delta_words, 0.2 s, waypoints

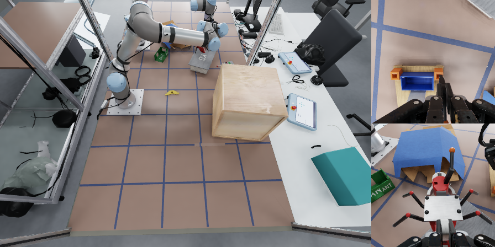R 133 791 1197, -38 70 61, 88 6 48, 11. L 203 885 1424, -1 100 6, -97 0 -24, 8. Camera 993, 2 87 49, 100 -2 0

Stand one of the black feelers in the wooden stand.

R close 11 L right 1 down 2 away 4 tipnear 1 cw 1 close 8
